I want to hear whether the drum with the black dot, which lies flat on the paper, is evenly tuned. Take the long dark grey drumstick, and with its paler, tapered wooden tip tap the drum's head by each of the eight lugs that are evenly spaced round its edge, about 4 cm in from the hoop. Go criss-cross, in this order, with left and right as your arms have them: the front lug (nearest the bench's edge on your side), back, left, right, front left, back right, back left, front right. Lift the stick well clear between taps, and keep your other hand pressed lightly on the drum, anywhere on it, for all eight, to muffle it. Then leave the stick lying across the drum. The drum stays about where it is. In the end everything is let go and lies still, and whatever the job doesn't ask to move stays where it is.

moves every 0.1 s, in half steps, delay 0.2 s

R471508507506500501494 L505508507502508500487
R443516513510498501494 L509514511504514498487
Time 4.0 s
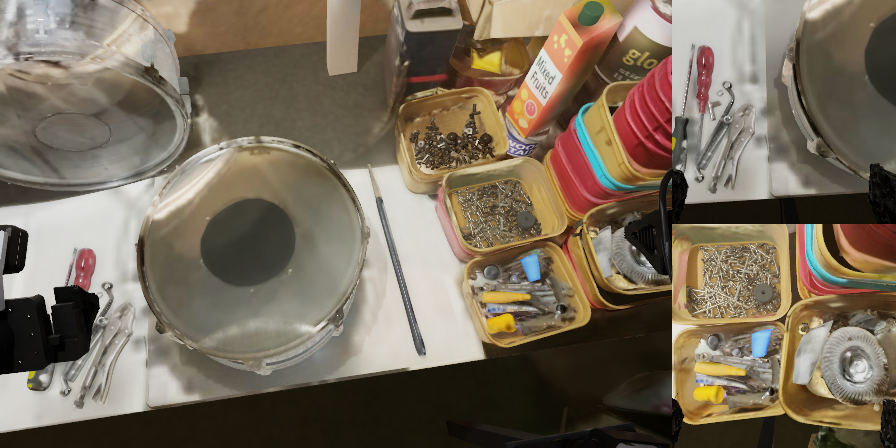C568 R594616294491589544599504512095 L421616272498588547600498509094

R397526525520498504490 L516528522508526497479
R374522533532502505493 L525530530516536496486
R363516544542508506491 L533528537522544496479
R364512556547514508494 L532518541526548496486
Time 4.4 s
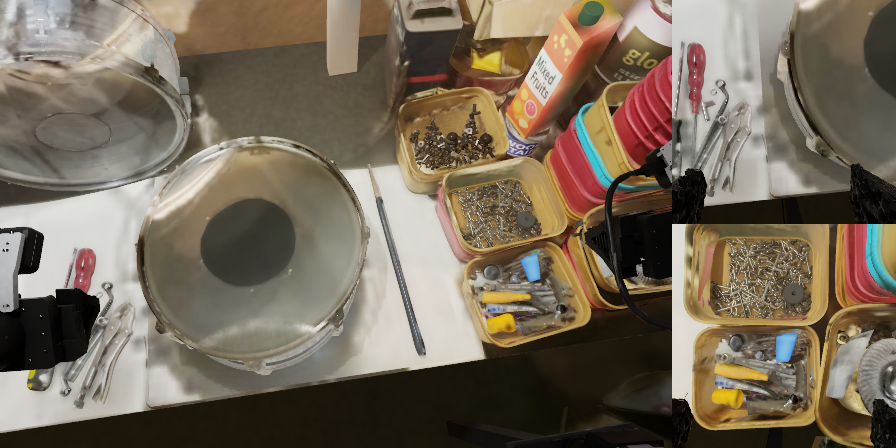C568 R581623295487590542598505520084 L422621273502589545600497503072

R367508566551518511490 L532510543530548497479
R367506570551520515493 L532512543531550495486
R365510574551520515491 L534516543531550495479
R360522577549520517494 L534516543531550495486
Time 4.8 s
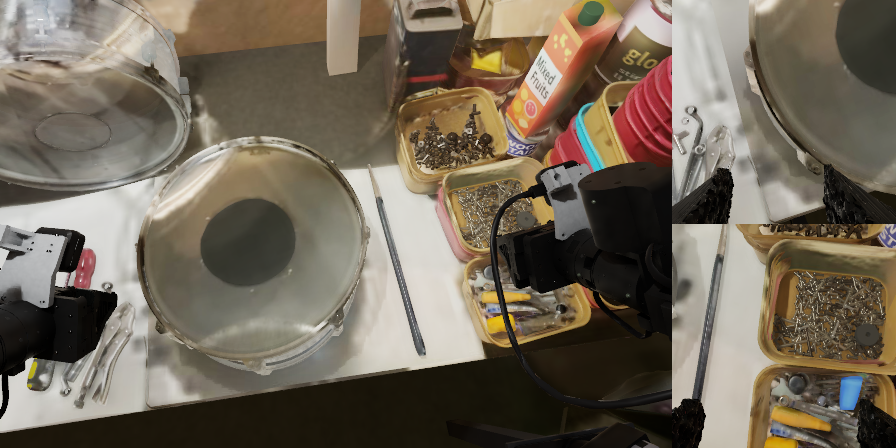C568 R553631298482581556596502528071 L426629278516586548598494480041

R373548571545518514490 L534518543531550495479
R385564566543516516493 L534522545529550495486
R423590553535516515490 L534528545525550492479
R452606546531514515494 L534530545525552492486
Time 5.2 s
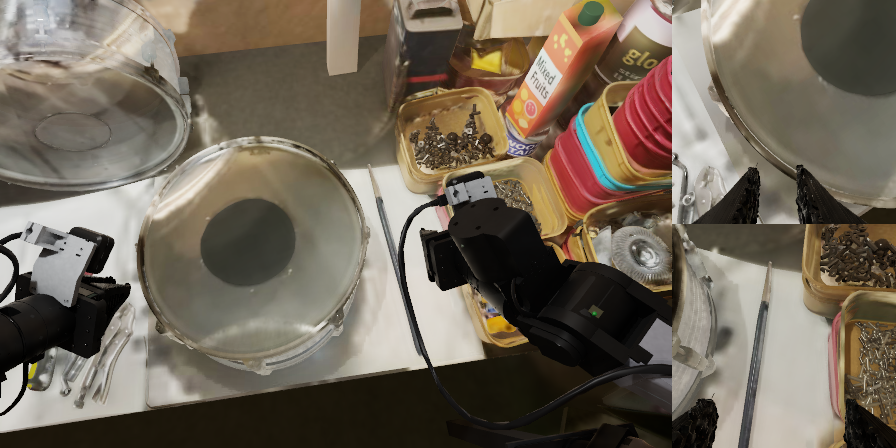C568 R533641304481573566596500528060 L430634282527581552592494461018

R477596536525514514500 L531524539523546492500
R483578531523512516500 L529518531521540492500
R481542528520510518500 L524510524519532494500
R482524524521508516500 L522508518517528494500
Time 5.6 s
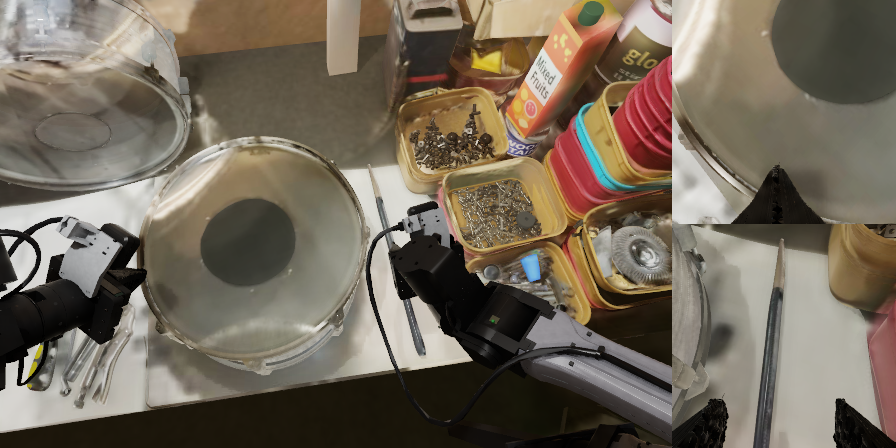C568 R527664306483569570597498525053 L433640287540577550581496442000

R486502521517506514500 L517504512513520493500
R490494517513506509500 L515500507509514493500
R495488514511506507500 L514498503507510493500
R497490512510506505500 L512498501505508492500
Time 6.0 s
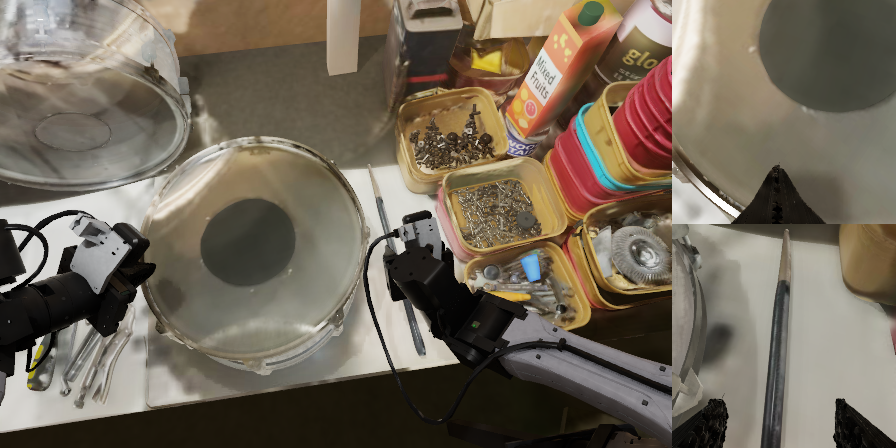C568 R525671308480565574597502524053 L435642290545574550575499434000

R501494508508506503500 L510500501503506492500
R503498506506506501500 L510500501503506492500
R503498506506506501500 L510500501503504492500
R504500504504506500500 L510500501501504492500
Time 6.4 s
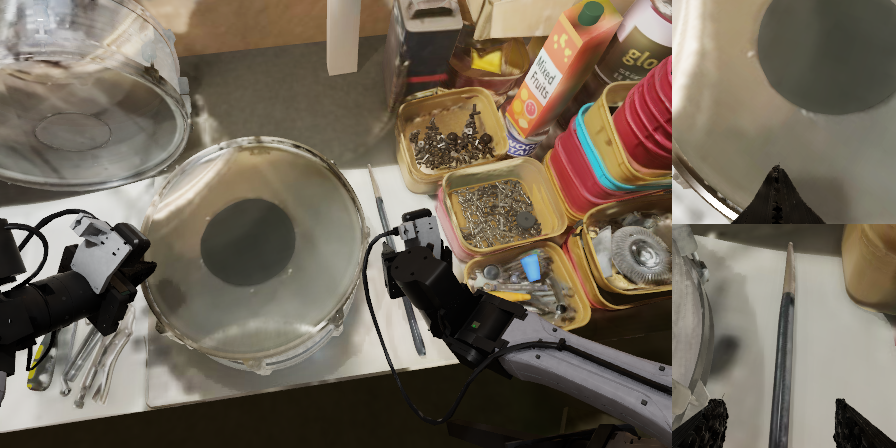C568 R524670309479563575597504524053 L435641290545574550574500433000

R504500504504506500500 L510500501501504492500
R504500504504506500500 L510500499501504492500
R504500504504506500500 L510500499501504492500
R504500504504506500500 L510500499501504492500
R504500504504506500500 L510500499501504492500
R502498504 L510500499501504492500
R502498502 L508500499501504492500
L506502499501504494500
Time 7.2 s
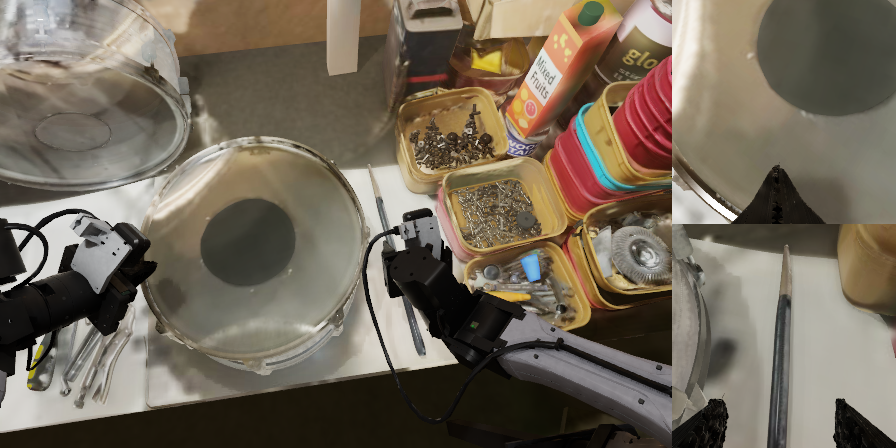C568 R525670309480562576597504522053 L435641290546573550574500432000

hold
hold
hold
hold
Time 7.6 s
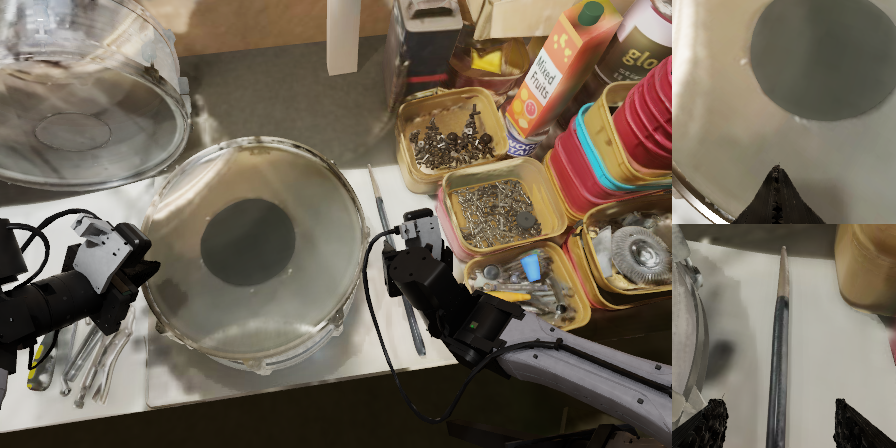C568 R525670310481561577598504521053 L437641290549572550573498431000

hold
hold
hold
hold
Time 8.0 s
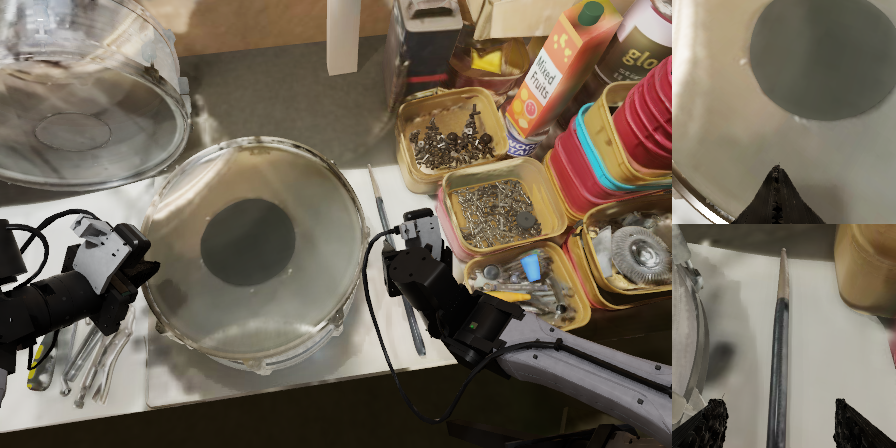C568 R525669310481561577598504521053 L436641290549571550572498431000

R500516500 L500510502
R498528500 L500518504
R498546500500502498491 L497532506
R496550500500502500491 L497540512
R494550503502502502491 L497536512
R493546505 L495528512
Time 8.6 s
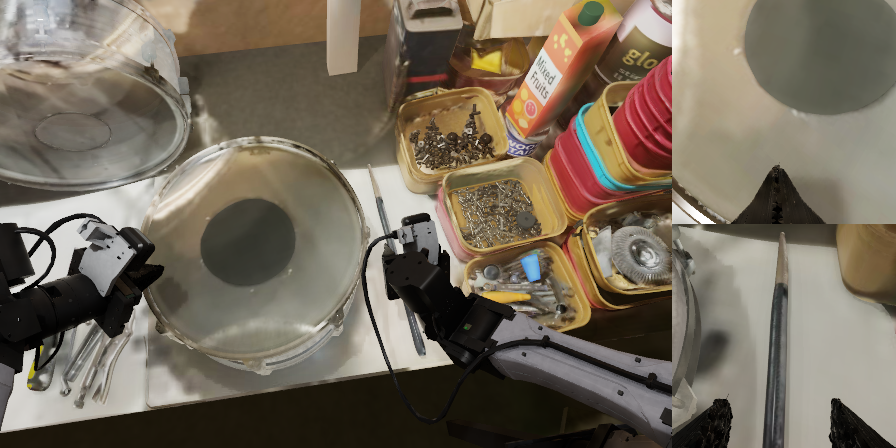C568 R525677309483563576598502521044 L437646289550572548572496431000

R491536507506502505500 L495516512506498503500
R491526505506502505500 L495512512506498503500
R491514507506502505500 L495510512506498503500
R493510507504502504500 L495510510
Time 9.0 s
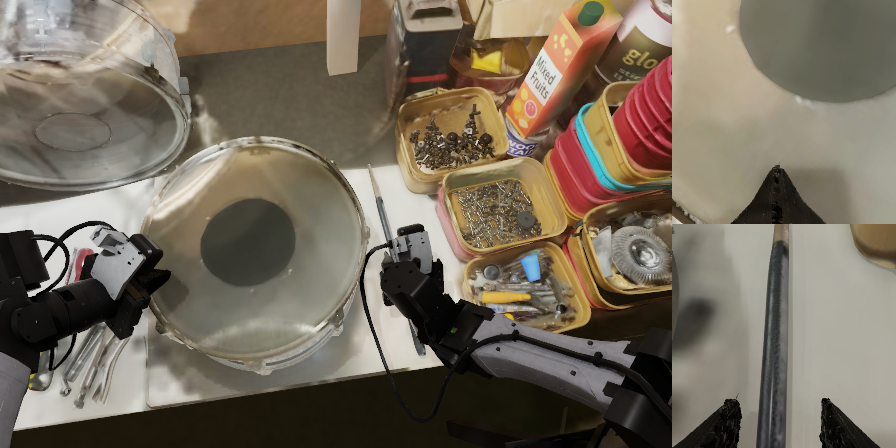C568 R525685309483563576598501520040 L437651290550572548572496431000

R495508506 L495510508
R498510504 L496512504
R498508502 L496512502
R500508502 L496512500
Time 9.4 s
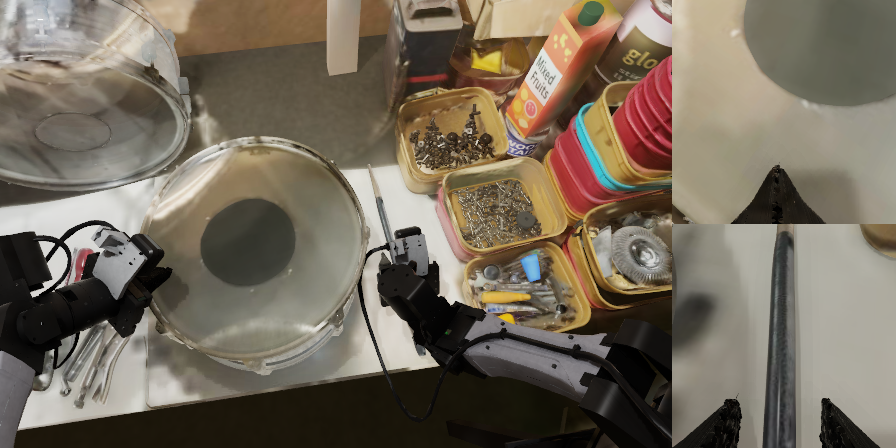C568 R524687309483562577598502520040 L437652291551570550572498430000

R500508500 L496512498496498504500
R502508498 L496514498496498504500
R502508498 L496514498496498504500
R504508496 L496514498496498504500
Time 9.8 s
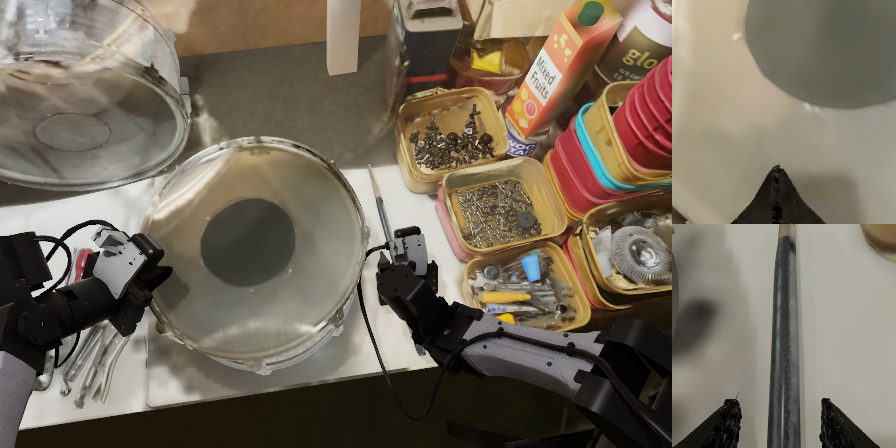C568 R524687310482560578598504519040 L437652291551570551572498430000

R504508496 L496514496494498503500
R502508498 L496512496494498503500
R502508496 L496512496494498503500
R502508496 L496512496494498503500
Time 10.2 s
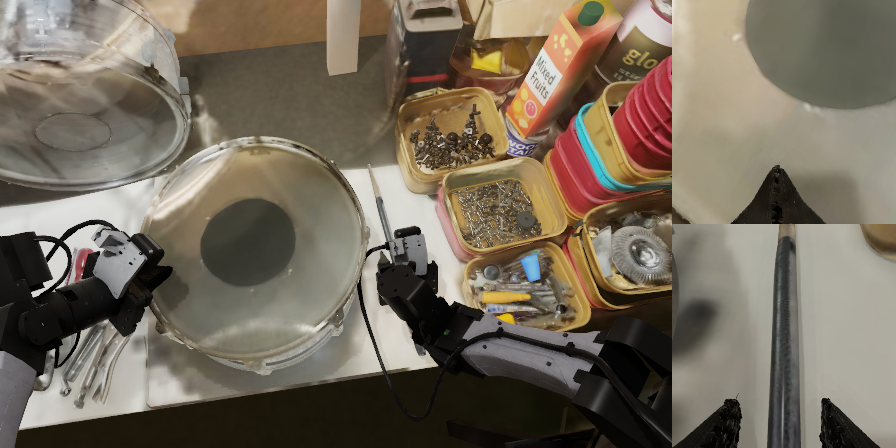C568 R524687310482560578598504519040 L437652291551569551572499430000

R504508496 L496512496494498503500
R502508498 L494512495494498503500
R502508498 L494512495496498504500
R504508498 L496512496496498504500
R504508498 L496512496496498504500
R502508498498500498460 L496512496494498503500
R504508498498500498460 L496512496494498503500
R504508496498500498484 L496512496496498504500
R504508496498500498486 L496512496496498504500
R504508496498500498486 L496512496496498504500
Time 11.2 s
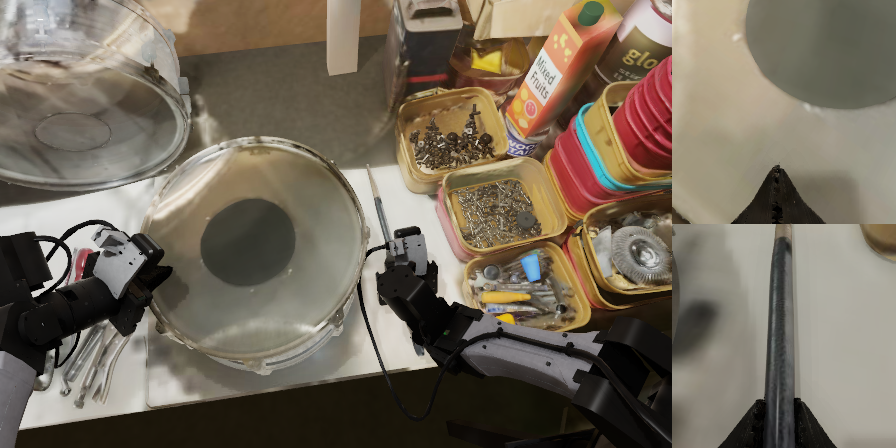C568 R524687310482560578598504519016 L437652291551569551572499430000

R504508496498500498486 L496512496494498503500
R504488496 L496512496494498503500
R504466496 L496512496496498504500
R504418496 L494512495496496504500
R504370496 L494512495496498504500
R498328502 L496512496494498503500
R491308507 L496512496494498503500
R500318502 L496512496494498503500
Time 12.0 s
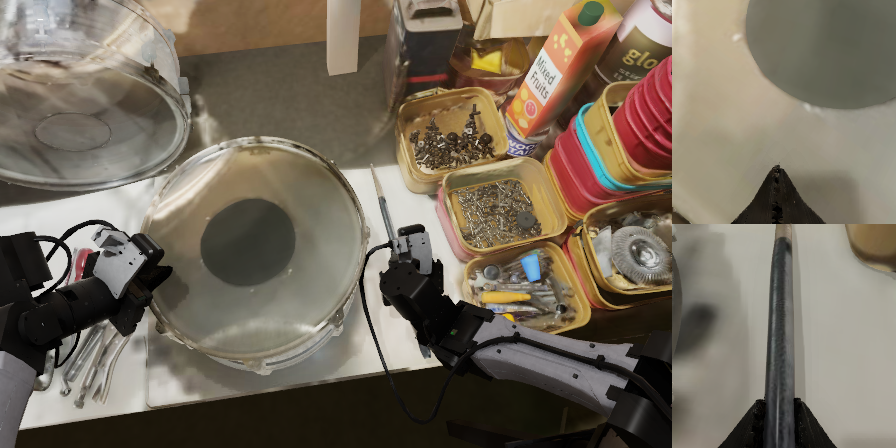C568 R524675310483561578598503519016 L437652291551569551572499430000

R513338493495498491490 L494512495494496503500
R514350479498488480490 L494512495496496504500
R513350469505476470490 L496512496496498504500
R510370457514464459490 L496512496496498504500
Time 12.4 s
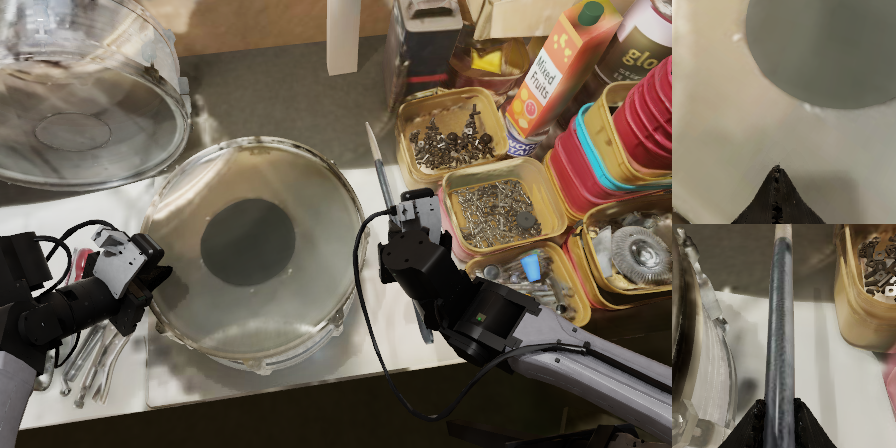C568 R521652312481558579598506520016 L437652291551569551572499430000

R504384452522454454490 L496510496496498502500
R503406450527448450490 L494510495496496504500
R498412456529446450490 L496512496496498504500
R496418457531444451490 L496512496496498502500
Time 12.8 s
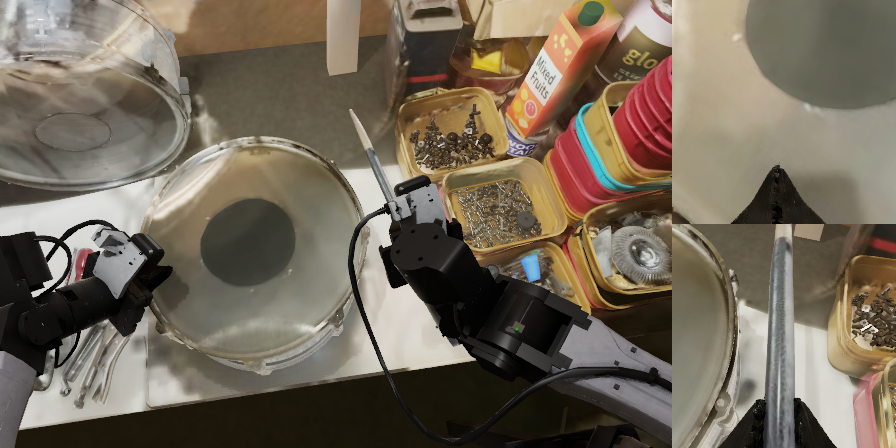C568 R519636306476557579591486538016 L437652291551569551572499430000

R494426455531444451490 L494512495496498502500
R492432453531442451490 L496512496496498502500
R491438451531440453490 L496512496496498504500
R489444449531438453490 L496512496496498504500
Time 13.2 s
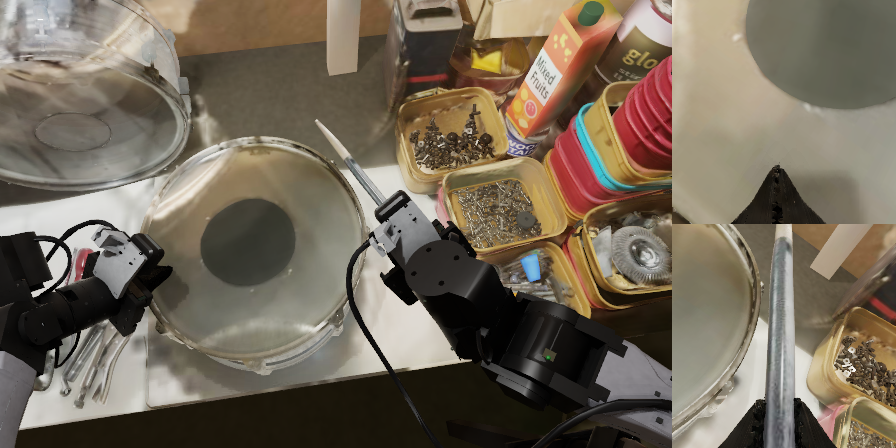C568 R518630301470552580576462553016 L437652291551569551572499430000

R487448449529436452490 L496512496496498504500
R485448446529436452490 L496512496496498502500
R485448446528436454490 L496512496496498502500
R485444444528434454490 L496510496496498502500
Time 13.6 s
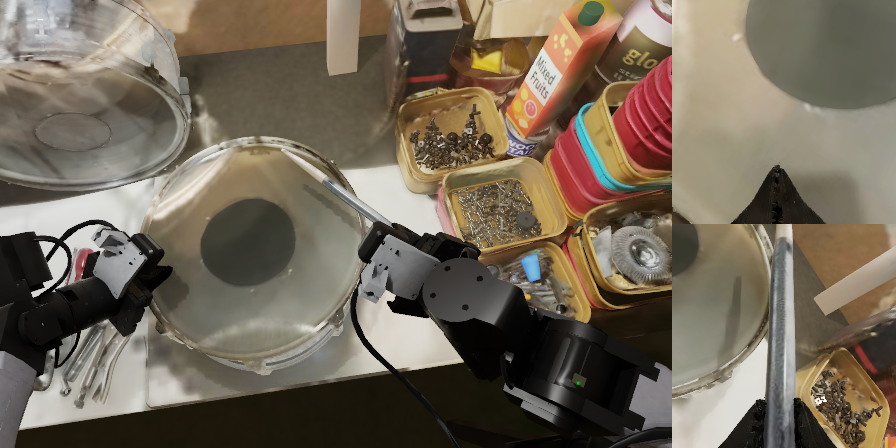C568 R515625296462550578548439563016 L437652291551569551572499430000

R485438442530434457490 L496510496496498504500
R483430442530434459490 L496510496
R481422440532432461490 L496510496
R483420440532432463490 L496512496496498502500
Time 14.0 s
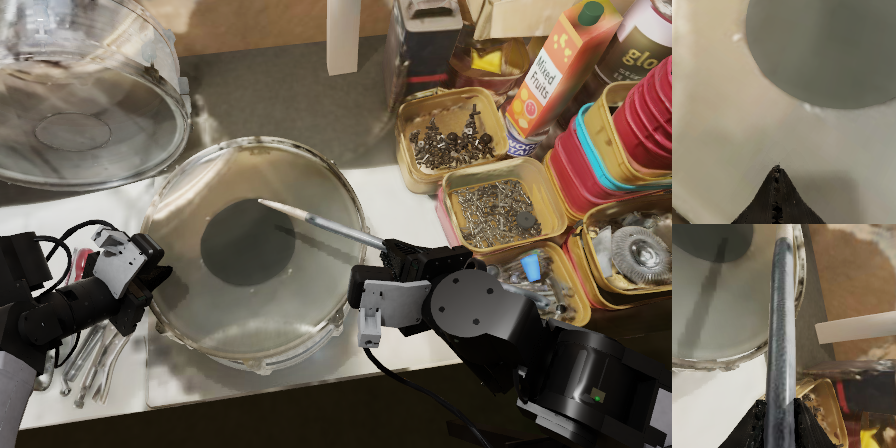C568 R513624290454553572512424564016 L437652291551569551572499430000

R488424439530432461490 L496510496496498502500
R488430437530432461490 L496512496496498502500
R488434437530432461490 L496510496496498502500
R489450441526438462490 L496510496496498502500
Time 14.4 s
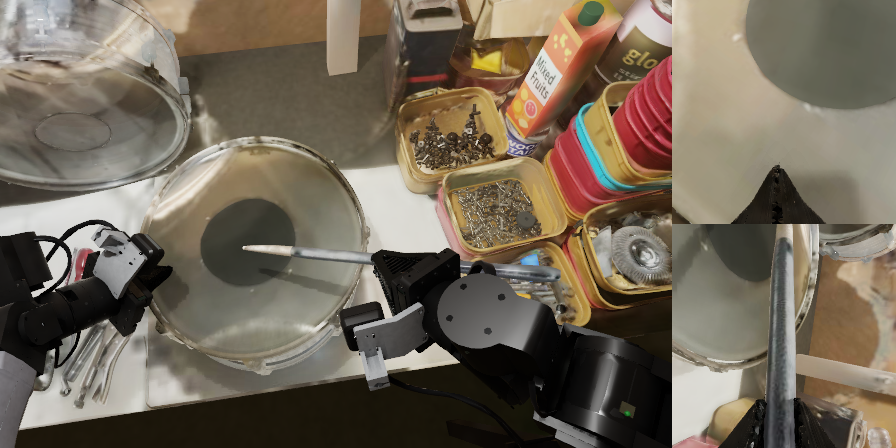C568 R510619285447555565478418552016 L437652291551569551572499430000

R491466445523444464490 L496512496496498502500
R494490457515458471490 L496510496496498502500
R495510467508468479490 L496510496496498504500
R496512476503478488490 L496510496496498504500
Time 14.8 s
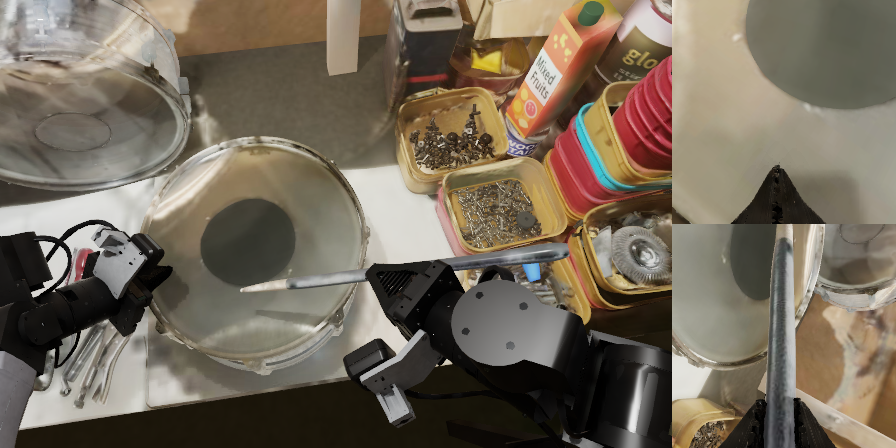C568 R508613279442557558452418533016 L437652291551569551572499430000

R498508480501482494490 L496510496496498502500
R498506480498486496490 L496510496496498502500
R498496482498488500490 L496512496496498502500
R498492482498488502490 L496510496
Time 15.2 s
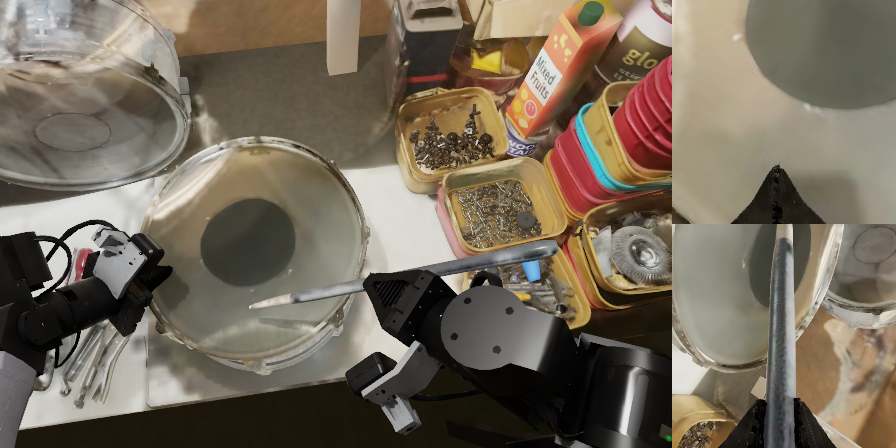C568 R508616277443560556444422527016 L437652291551569551572499430000

R497492484498488502490 L496510496496498502500
R497492484498488502490 L496510496496498502500
R497490484498490502490 L496510496496498504500
R499490484498490502490 L496512496496498502500
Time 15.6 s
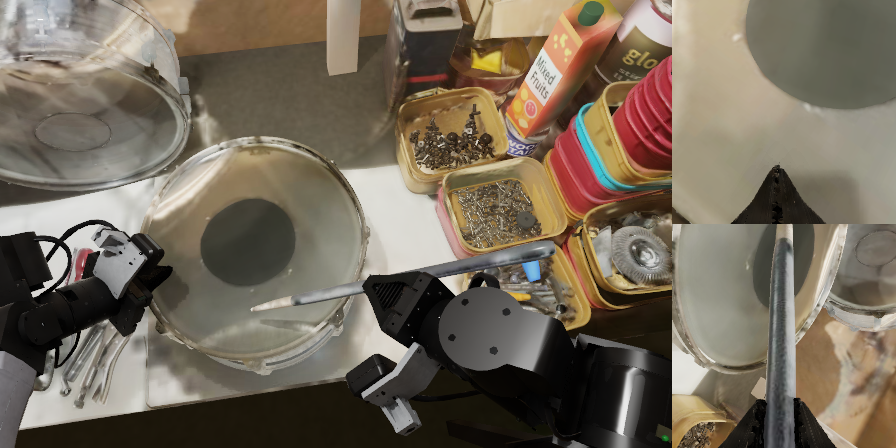C568 R508617277443560556443422526016 L437652291551569551572499430000

R499490484498490504490 L496512496496498502500
R499490484498490504490 L496510496496498502500
R499490484498490504490 L496510496496498502500
R497486486498490504490 L496510496496498502500
R497486486498490504490 L496510496496498502500
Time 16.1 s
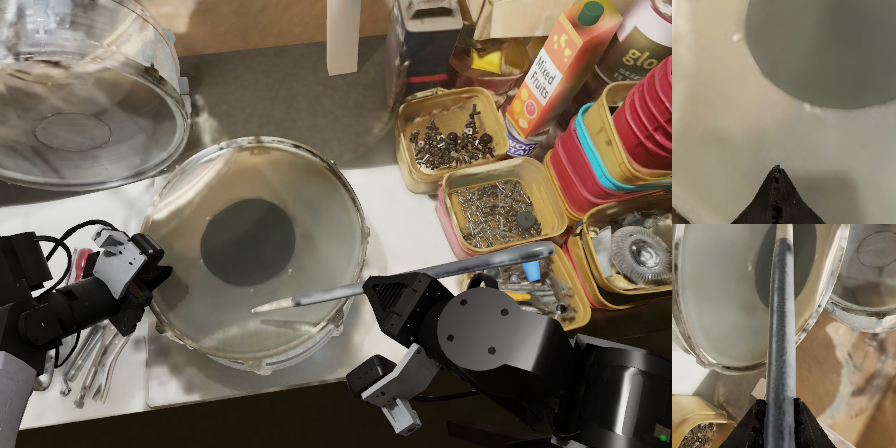C568 R508617277443561555442423526016 L437652291551569551572499430000

R499484486498492504490 L496512496496498502500
R501484488500492504490 L496512496496498502500
R501484490500494504490 L496510496496498502500
R497522492498496500490 L496510496496498502500
